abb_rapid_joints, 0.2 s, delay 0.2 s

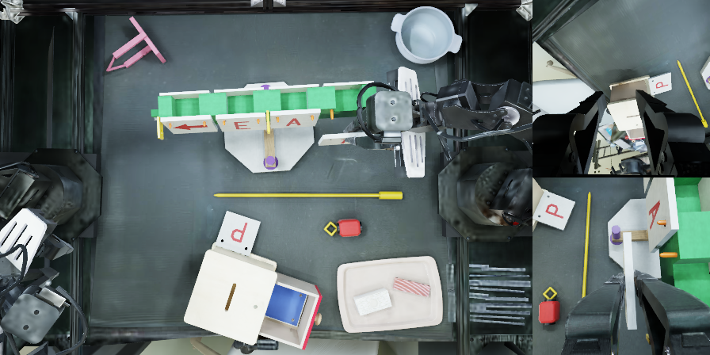R joints -31 -29 33 31 50 -45, 94 -135 263, -5 70 -72, 100 6 -1, 7. L joints -33 -39 22 0 91 -1, -97 308 295, -15 -21 -97, 83 -55 -1, 31. Camera 4 -9 862, 4 1 -100, 0 -100 -1
T_ROB_R: MoveAbsJ [-30.8,-28.5,32.6,31.3,49.6,-45.2], vmax, fine, tool0;
T_ROB_R: g_MoveTo 6.7;
T_ROB_L: MoveAbsJ [-33.5,-39.1,22.4,0.2,91.3,-0.9], vmax, fine, tool0;
T_ROB_L: g_MoveTo 31.2;

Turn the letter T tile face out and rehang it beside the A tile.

T_ROB_R: MoveAbsJ [-33.3,-29.0,33.2,33.8,49.8,-48.9], vmax, fine, tool0;
T_ROB_R: g_MoveTo 0.0;
T_ROB_L: MoveAbsJ [-33.2,-38.0,22.5,0.0,91.1,-0.9], vmax, fine, tool0;
T_ROB_L: g_MoveTo 32.0;
